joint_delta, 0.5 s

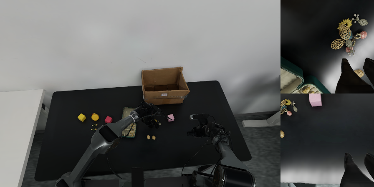R joints -15 74 -33 11 36 -26, 240 -340 150, 30 2 -96, 5 -100 0, 26. L joints -45 144 -119 -7 62 1, 340 -95 52, 0 -14 -99, -71 -70 10, 30. Camera -80 -5 1050, 55 -4 -83, -5 -100 1

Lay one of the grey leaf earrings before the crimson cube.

R500500500500500500499 L494503491503506494501
